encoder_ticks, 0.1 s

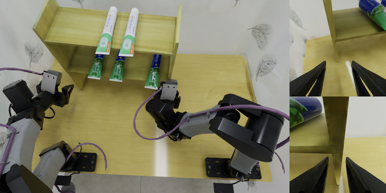R joints 61 108 37 38 61 30, 308 -61 107, 96 -7 -27, -8 -100 -1, 37. L joints 29 54 22 -8 37 30, 279 352 149, 82 -22 -53, -28 -96 -4, 55. Camera -38 4 779, 40 4 -91, 4 -100 -2
2741,3273,2468,2475,2742,2390,37,2382,2667,2296,1956,2464,2386,55

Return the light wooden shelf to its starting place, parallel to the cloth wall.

2739,3268,2468,2479,2741,2389,36,2382,2667,2296,1956,2464,2386,56
